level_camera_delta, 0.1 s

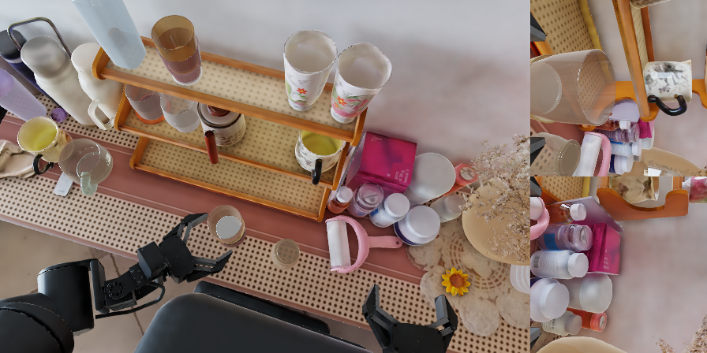R 252 636 10, 15 28 95, 99 -1 -15, 107. L -96 709 111, 78 28 56, 58 1 -82, 86. Camera 814, 0 95 32, 100 0 0

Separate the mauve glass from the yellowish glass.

L513533511508487488501
